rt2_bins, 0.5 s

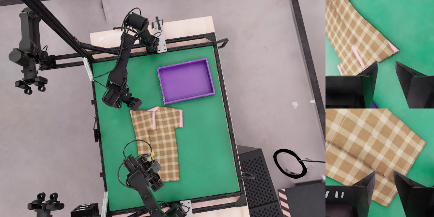R -87 -234 68, 27 -1 -96, 47 -87 15, 32. L -155 124 79, 14 -46 -87, -67 61 -43, 31. Camera 5 -56 1214, 0 12 -99, 99 -15 -1

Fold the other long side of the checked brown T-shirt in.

0 142 143 128 125 128 154 150 126 130 131 118 139 175 152
